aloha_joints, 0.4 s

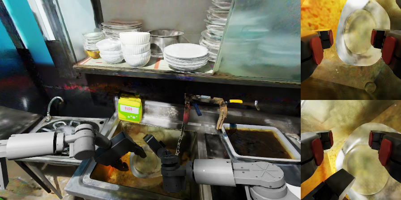R joints 151 -105 -18 51 24 -55 -36, 725 -12 81, 67 12 -73, -49 -67 -56, 106. L joints 18 75 9 -79 -64 50 -100, 621 101 72, 29 -33 -90, 36 -83 42, 106. Torso joints 570. Base. Head 0 35. Camera 131 0 876, 81 1 -58, 1 -100 0
[0.319, 1.308, 0.153, -1.377, -1.124, 0.865, -1.747, 1.00, 2.628, -1.835, -0.309, 0.882, 0.415, -0.958, -0.627, 1.00, 0.570, 0.000, 0.000, 0.000, 0.000, 0.618]

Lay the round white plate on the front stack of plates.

[0.319, 1.308, 0.153, -1.377, -1.124, 0.865, -1.747, 1.00, 2.594, -1.842, -0.265, 0.852, 0.376, -0.954, -0.658, 1.00, 0.570, 0.000, 0.000, -0.001, 0.000, 0.617]
